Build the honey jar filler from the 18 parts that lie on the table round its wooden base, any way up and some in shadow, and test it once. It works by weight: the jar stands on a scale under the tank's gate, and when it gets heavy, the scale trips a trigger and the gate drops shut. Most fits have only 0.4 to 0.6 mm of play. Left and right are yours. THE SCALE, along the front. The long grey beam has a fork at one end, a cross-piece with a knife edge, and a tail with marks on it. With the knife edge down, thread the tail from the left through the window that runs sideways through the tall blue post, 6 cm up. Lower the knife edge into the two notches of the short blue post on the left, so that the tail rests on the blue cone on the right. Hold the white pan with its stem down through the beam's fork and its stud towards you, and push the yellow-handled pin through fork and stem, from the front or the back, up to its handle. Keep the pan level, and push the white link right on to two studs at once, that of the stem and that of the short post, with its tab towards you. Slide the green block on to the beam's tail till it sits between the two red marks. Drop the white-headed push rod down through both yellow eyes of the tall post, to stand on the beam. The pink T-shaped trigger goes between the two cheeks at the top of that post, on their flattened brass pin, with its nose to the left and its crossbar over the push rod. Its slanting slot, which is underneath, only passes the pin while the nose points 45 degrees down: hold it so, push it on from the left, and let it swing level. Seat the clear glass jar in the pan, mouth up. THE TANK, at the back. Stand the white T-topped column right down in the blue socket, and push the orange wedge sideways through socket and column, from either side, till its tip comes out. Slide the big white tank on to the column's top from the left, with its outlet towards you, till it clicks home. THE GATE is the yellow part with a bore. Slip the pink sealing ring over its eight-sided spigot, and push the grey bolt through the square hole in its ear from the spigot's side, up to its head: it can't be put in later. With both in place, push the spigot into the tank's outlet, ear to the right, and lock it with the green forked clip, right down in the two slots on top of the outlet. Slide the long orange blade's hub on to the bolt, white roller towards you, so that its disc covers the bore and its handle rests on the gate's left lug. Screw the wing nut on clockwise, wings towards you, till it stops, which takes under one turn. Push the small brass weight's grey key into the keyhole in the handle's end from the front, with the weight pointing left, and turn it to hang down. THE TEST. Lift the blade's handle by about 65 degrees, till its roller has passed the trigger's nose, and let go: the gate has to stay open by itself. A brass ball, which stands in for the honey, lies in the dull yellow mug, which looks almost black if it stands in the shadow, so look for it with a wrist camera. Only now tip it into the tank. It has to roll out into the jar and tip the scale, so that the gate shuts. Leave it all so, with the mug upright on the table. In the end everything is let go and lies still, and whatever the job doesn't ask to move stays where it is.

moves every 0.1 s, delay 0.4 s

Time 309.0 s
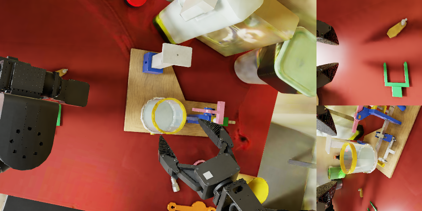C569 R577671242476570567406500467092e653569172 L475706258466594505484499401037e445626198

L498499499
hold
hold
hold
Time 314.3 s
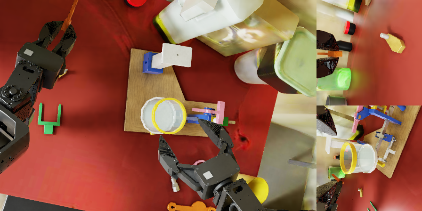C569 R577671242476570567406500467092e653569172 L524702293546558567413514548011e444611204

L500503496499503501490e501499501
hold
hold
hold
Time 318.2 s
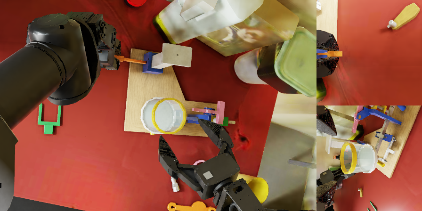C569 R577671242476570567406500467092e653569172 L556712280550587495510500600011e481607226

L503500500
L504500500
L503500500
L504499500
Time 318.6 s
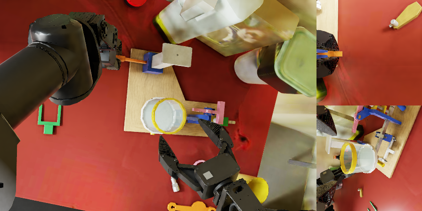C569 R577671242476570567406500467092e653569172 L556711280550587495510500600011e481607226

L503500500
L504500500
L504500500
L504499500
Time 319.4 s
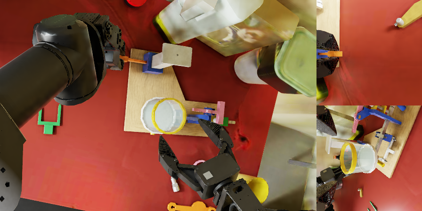C569 R577671242476570567406500467092e653569172 L558712280550587495510500600011e482607226

L503500500
L503500500
L503499500
L503499500
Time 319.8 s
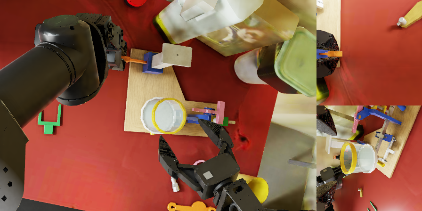C569 R577671242476570567406500467092e653569172 L559711280550587495510500600011e483607226

L504500500
L504499500
L504500500
L503500500
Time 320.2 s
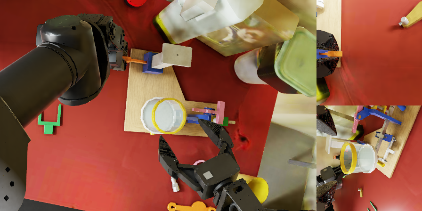C569 R577671242476570567406500467092e653569172 L560712280550587495510500600011e484607227

L504500500
L503500500
L504499500
L503499500
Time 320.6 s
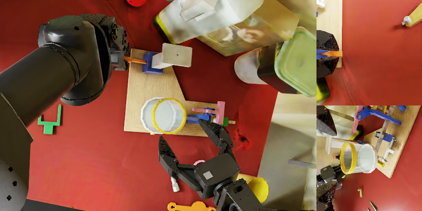C569 R577671242476570567406500467092e653569172 L561711279550587495510500600011e484607227

L503500500
L503500500
L503500500
L503499500
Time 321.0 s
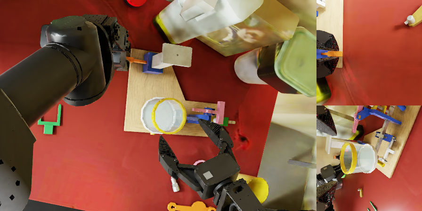C569 R577671242476570567406500467092e653569172 L562712279550587495510500600011e485607227

L504500500
L504500500
L504500500
L503500500
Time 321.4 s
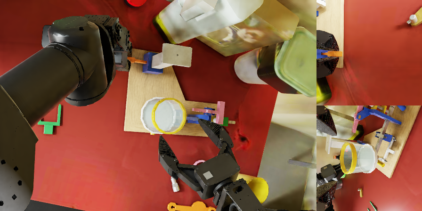C569 R577671242476570567406500467092e653569172 L563712279550587495510500600011e485607227

L503499500
L503499500
L504499500
L505499500
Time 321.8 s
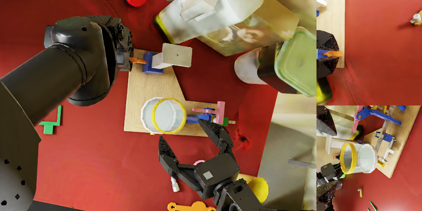C569 R577671242476570567406500467092e653569172 L564712279550587495510500600011e486608227

L504500500
L503500500
L503500500
L504500500
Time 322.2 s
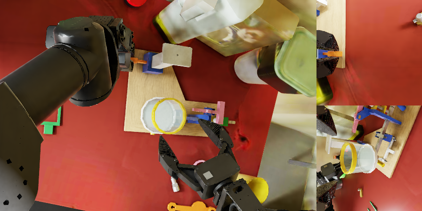C569 R577671242476570567406500467092e653569172 L565711279550587495510500600011e487608227

L504500500
L503500500
L503500500
L504500500
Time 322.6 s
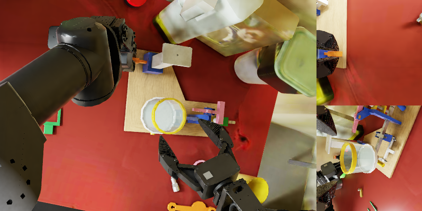C569 R577671242476570567406500467092e653569172 L566711279550587495510500600011e487608227

L504500500
L503500500
L503500500
L503500500
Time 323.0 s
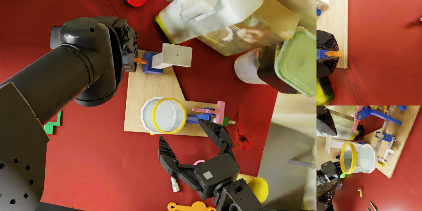C569 R577671242476570567406500467092e653569172 L567712279550587495510500600011e488608227

L504500500
L503500500
L503500500
L503500500
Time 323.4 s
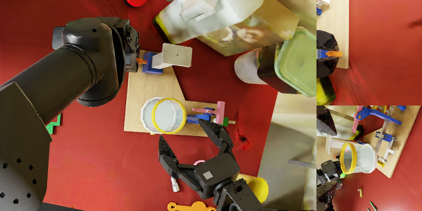C569 R577671242476570567406500467092e653569172 L568711279550587495510500600011e489608227

L504500500
L503500500
hold
L500500500
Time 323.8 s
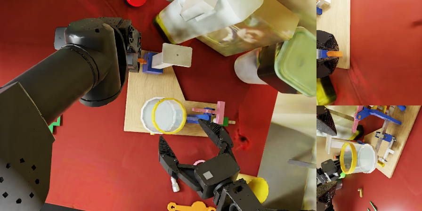C569 R577671242476570567406500467092e653569172 L569711279550587495510500600011e490608227

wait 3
L500500500500500500517
L500500500500500500517
L500500500500500500514
L500500500500500500506
hold
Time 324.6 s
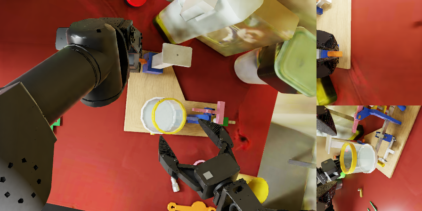C569 R577671242476570567406500467092e653569172 L569711279550587495510500600017e490608227

hold
hold
hold
L496493500
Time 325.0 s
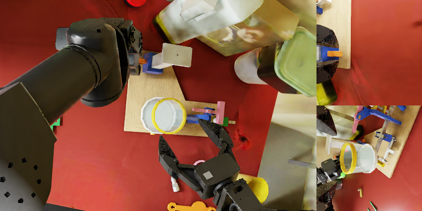C569 R577671242476570567406500467092e653569172 L569711279550587495510500600026e489608227

L493487500
L488467503
L485453503
L490465504
L497486502
L499500498
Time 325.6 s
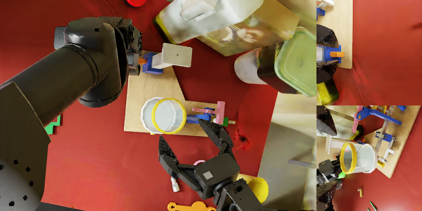C569 R577671242476570567406500467092e653569172 L566704278549587495510501600026e486604227

hold
hold
L497500502500499500500e498500500
L491498507500495499500e492499498
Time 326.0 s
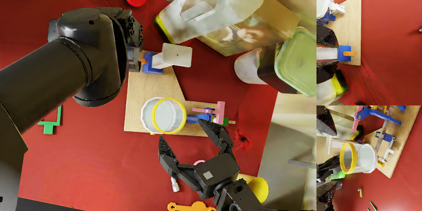C569 R577671242476570567406500467092e653569172 L565697279550586495510500600026e482599227

L482496515500488497500e482499496
L472493522501482496500e473499493
L461492527501478495500e465499489
L450491528501474494500e459500484
L436491529500469495500e453500479
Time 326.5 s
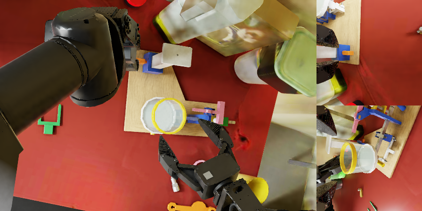C569 R577671242476570567406500467092e653569172 L561697282552586499502500600026e478599226

L424491524499466496500e450500473
L416491518499465496500e448500467
L407493507498464497500e448500460
L401493496496463499500e449500454
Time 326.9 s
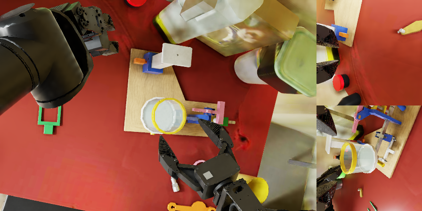C569 R577671242476570567406500467092e653569172 L542694293554582520465500594026e463599220

L399494482495464500500e453501448
L401494469494465500500e457501442
L405497455492467501500e462502438
L413496445491469501500e469501436
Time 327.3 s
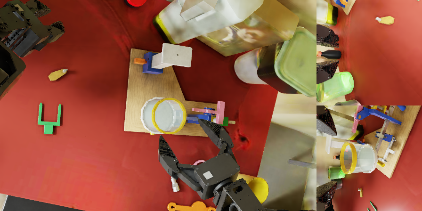C569 R577671242476570567406500467092e653569172 L500692296537582544419505558026e441599202

L422495436491472502500e475502435
L432494431491475502500e481503434
L445493429491478502500e488503437
L455491431491481502500e494502441
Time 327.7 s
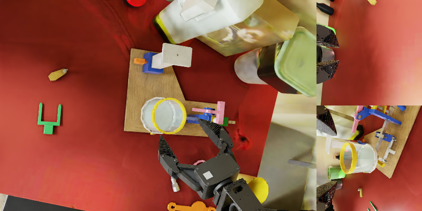C569 R577671242476570567406500467092e653569172 L463690277514588545401508515026e427600179

L464490435492484501500e498502446
L472490442493487501500e502502452
L479491449494490501500e504501459
L485492459496492501500e505501467
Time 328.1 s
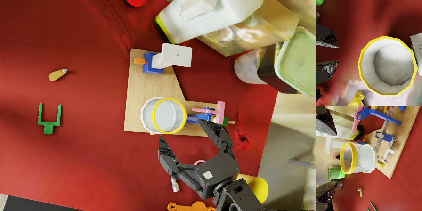C569 R577671242476570567406500467092e653569172 L443689251500594535401505487026e422600158

L489494470497494501500e504501476
L494496483498497501500e503500487
L498498494e501500495
hold
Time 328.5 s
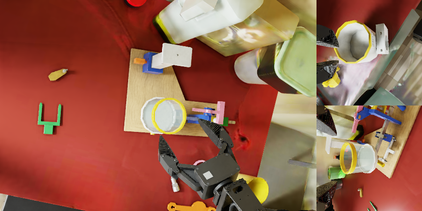C569 R577671242476570567406500467092e653569172 L434685228493596525404501470026e423601141

hold
hold
hold
L499505501
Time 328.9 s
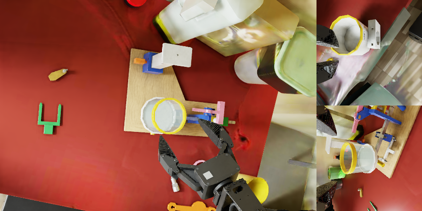C569 R577671242476570567406500467092e653569172 L433685226492597524405500469026e423601137

L498511502
L500515503
L500516503
L500516503
L500512502
L500511503
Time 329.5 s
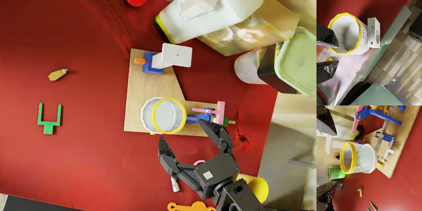C569 R577671242476570567406500467092e653569172 L432689226492597524405500469026e423602137

L500513504
L499515504
L500511503
L500508502
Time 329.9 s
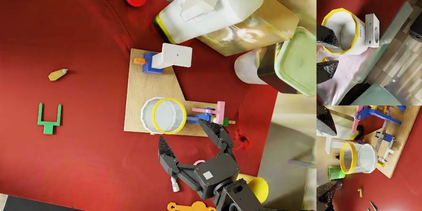C569 R577671242476570567406500467092e653569172 L432694227492597524405500469026e423603139

L500506503
L500504502500500500474
L500502501500500500474
L500501501500500500482
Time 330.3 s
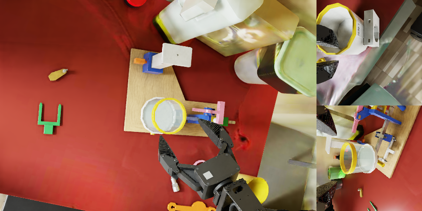C569 R577671242476570567406500467092e653569172 L432698228492597524405500469026e423604140

hold
hold
hold
L500494501
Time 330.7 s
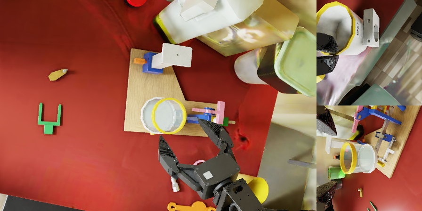C569 R577671242476570567406500467092e653569172 L432698228492597524405500469004e423604141

L500489501
L500472502
L499458501
L499470503
L498488504
hold
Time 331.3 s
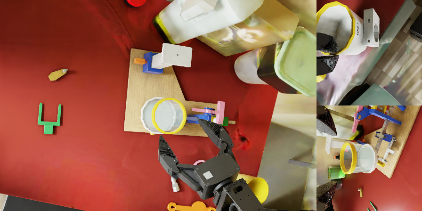C569 R577671242476570567406500467092e653569172 L432692228492597523405500469004e423603141

hold
hold
hold
hold
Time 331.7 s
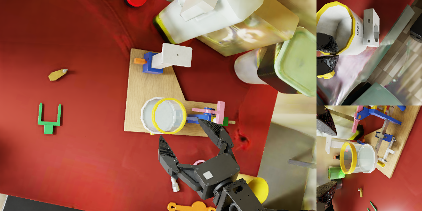C569 R577671242476570567406500467092e653569172 L432687228492597524405500469004e423602140

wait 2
L501499502e500500501
L504497510501501501497e499499508
L508494522501502501497e497498519
L514490534502504501497e496497531
L520487544502505501497e497496540
L527484551502505502497e499496549
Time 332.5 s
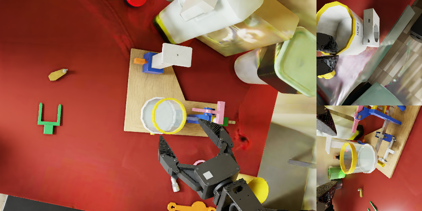C569 R577671242476570567406500467092e653569172 L433686231492597524405499470004e422601144

L536481556502506502497e503495556
L546479559503507501497e508494560
L556477560503507500497e514493564
L565477557502508500497e521493566
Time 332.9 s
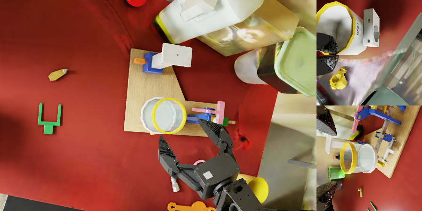C569 R577671242476570567406500467092e653569172 L440682245491596526403498475004e422600157

L573477553501508500497e528493567
L581477547501508500497e534494565
L586476539501508500497e540493560
L589477530500509499497e544493555
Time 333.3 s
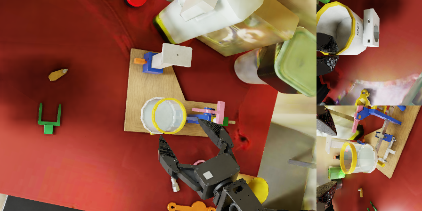C569 R577671242476570567406500467092e653569172 L461673268493595530401498484004e428598180

L588478521499508499497e547493549
L586480513499507499497e548494542
L581482506499507499497e547495535
L573484500499507499497e545496528
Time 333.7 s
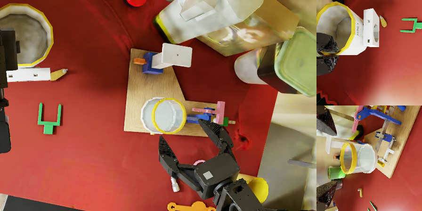C569 R577671242476570567406500467092e653569172 L499664283497596529400498496004e445595206

L563488496498506499497e540496522
L551491493498504500497e534497516
L536492495499503500497e525498511
L522494497e515498506
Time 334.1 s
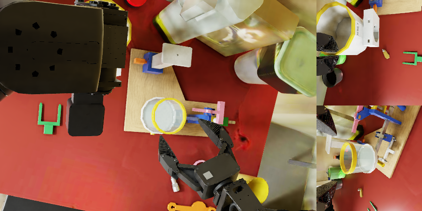C569 R577671242476570567406500467092e653569172 L530657284501596527400500506004e461593219

L508497500e506499502
L501499501
L499499502
L499499502
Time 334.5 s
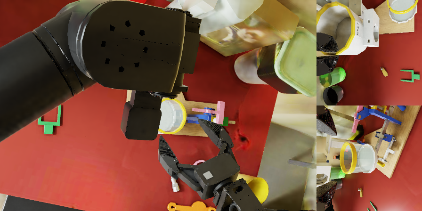C569 R577671242476570567406500467092e653569172 L543655282503597525401500510004e470592224

L499499502
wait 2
L501499500
L502500500
L502501500
L502501500
L503502499
L503502499
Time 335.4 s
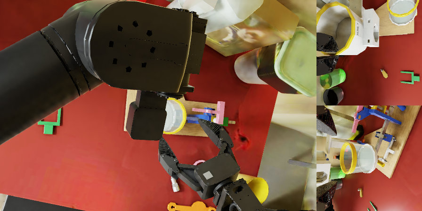C569 R577671242476570567406500467092e653569172 L543655282502597525400500510004e471592224

L503503499
L503503499
L502503499
L502503499
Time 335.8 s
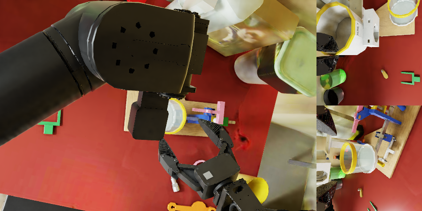C569 R577671242476570567406500467092e653569172 L544655282502597526400500510004e472592224

L503503498
L503503498
L503503499
L502502499
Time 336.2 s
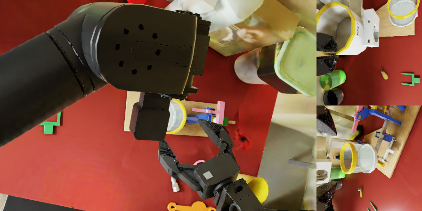C569 R577671242476570567406500467092e653569172 L544656282502597526400500510004e472593224

L502502499
L502501499
L503501499
L502501499
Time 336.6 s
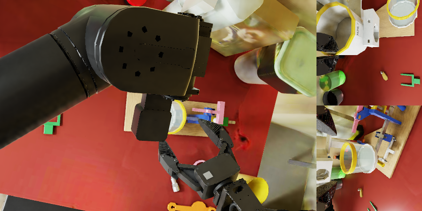C569 R577671242476570567406500467092e653569172 L545656282502597526400500510004e473593225

L502502500
L502502500
L502501499
L502501499
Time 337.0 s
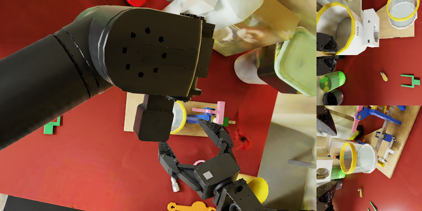C569 R577671242476570567406500467092e653569172 L546656282503597526401500510004e473593225

L502501499
L502501499
L501501499
L502501499
